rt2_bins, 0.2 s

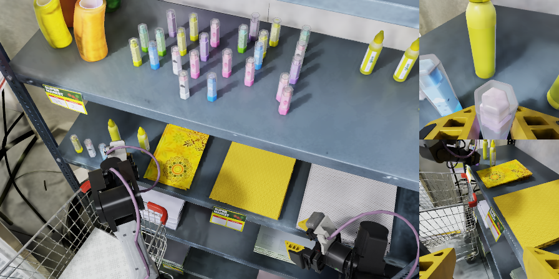R 191 -82 191, 41 84 -35, 90 -44 0, 55. L 390 459 40, 85 38 -36, 41 -91 0, 23. Camera -223 32 1124, 56 13 -82, 23 -97 0

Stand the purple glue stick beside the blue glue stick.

0 128 128 128 128 128 128 104 128 128 129 129 127 128 213
